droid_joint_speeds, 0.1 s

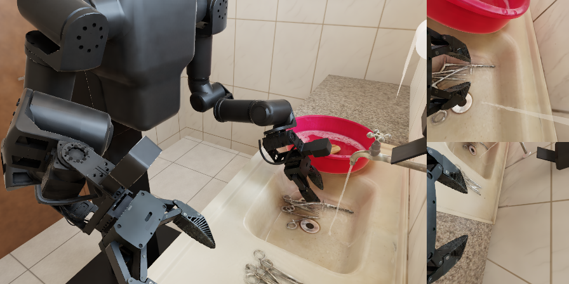R joints 19 -7 -28 -152 16 72 57, 372 -335 306, 77 22 -60, 25 -97 -2, 95. L joints 2 7 -10 -112 19 69 35, 439 243 74, 56 27 -78, 8 -96 -27, 51. Camera 496 -549 675, -44 75 -49, 86 50 0

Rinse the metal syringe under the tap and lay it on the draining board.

[0.00, 0.00, 0.00, 0.00, 0.00, 0.00, 0.00, 0.00, -0.03, 0.02, 0.01, 0.07, 0.01, -0.02, -0.03, 0.47]
